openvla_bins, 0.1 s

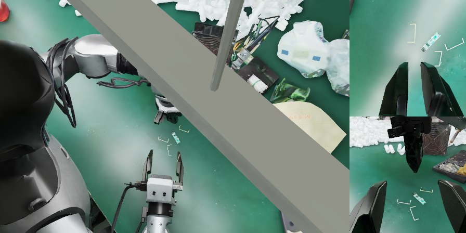R -22 90 645, 8 -90 42, 100 9 0, 55. L -1 4 711, 10 43 90, -36 86 -37, 13. Camera 722, 0 -38 -92

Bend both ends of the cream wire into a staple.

128 128 128 128 128 128 174 128 128 128 128 128 128 44
